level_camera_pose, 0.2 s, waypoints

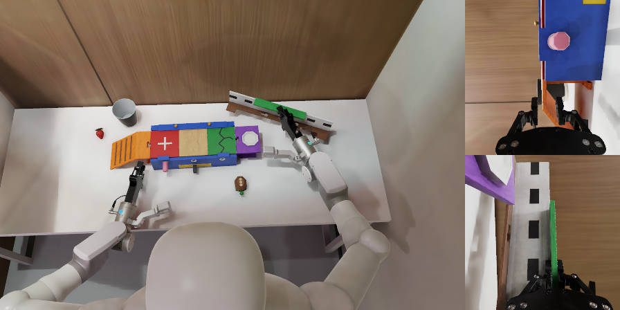R 183 1109 706, -44 0 90, 0 -100 0, 7. L -302 1153 500, 17 1 99, 0 100 -1, 24. Camera 1228, 1 90 43, 100 -1 0
R546777426456500590500400500007 L424788375517501599500600499024

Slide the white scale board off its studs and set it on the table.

R562781423463501593500400501000
